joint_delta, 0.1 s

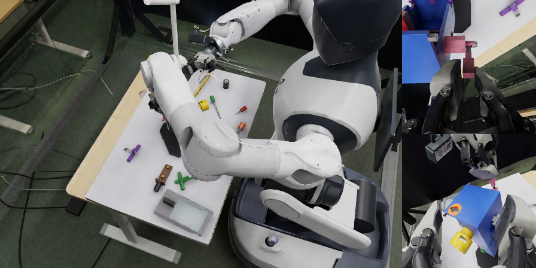R joints 5 -34 -17 -107 14 -30 5, 426 -2 335, 18 98 -8, 93 -19 -30, 69. L joints -27 -59 25 -86 154 1 69, 480 120 281, 12 -13 -98, 72 69 0, 13. Camera 110 743 1244, 19 -51 -84, -94 -35 0

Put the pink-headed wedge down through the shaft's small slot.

R500500500500500500500501 L503504501497503500494496
